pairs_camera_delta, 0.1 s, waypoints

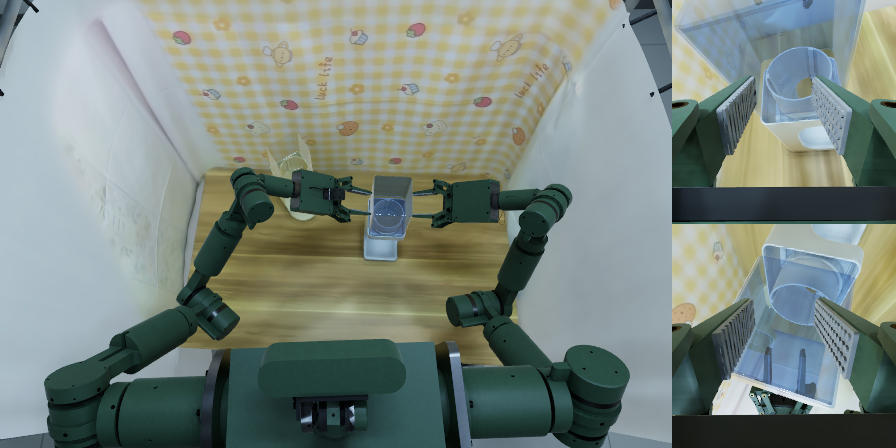R 206 -49 1104, -65 0 76, -5 100 -5, 47. L 74 -54 1112, 77 11 63, -4 99 -11, 45. Camera 1302, 0 -35 -94

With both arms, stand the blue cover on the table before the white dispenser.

R: position x=-2 y=-4 z=-12 rotation rx=+0.0 ry=-0.6 rz=-0.3 grip=+1 | L: position x=+1 y=-4 z=-13 rotation rx=-0.4 ry=+0.3 rz=-0.8 grip=+1
